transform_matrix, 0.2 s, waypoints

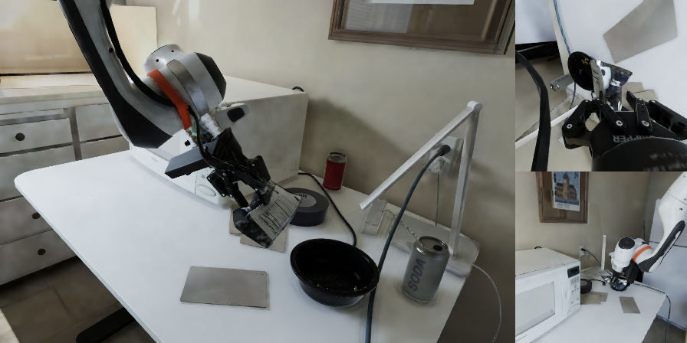R 539 -107 144, 36 -43 -83, -12 86 -49, 59. Camera 58 -508 479, 71 59 -39, 66 -75 7
matrix: -0.925 -0.124 0.359 0.539 -0.280 0.860 -0.426 -0.107 -0.256 -0.495 -0.830 0.144; gripper: 0.059

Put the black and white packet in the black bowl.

matrix: -0.890 -0.187 0.416 0.557 -0.354 0.859 -0.371 -0.136 -0.288 -0.477 -0.830 0.145; gripper: 0.020
